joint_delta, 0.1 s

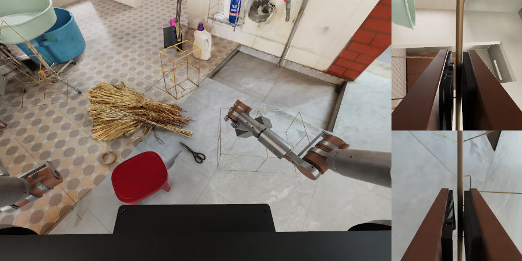R joints -57 88 59 -61 -30 104 29, 639 -356 230, 24 -73 -63, -6 -66 75, 6. L joints -106 -74 41 -90 -76 27 -23, 760 792 585, 94 19 27, -27 -4 96, 5. Torso joints 14. Base. Camera 155 -2 955, 56 -1 -83, -1 -100 0

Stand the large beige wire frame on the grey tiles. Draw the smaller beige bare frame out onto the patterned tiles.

R500500500500500500500494 L491495497509501480519495
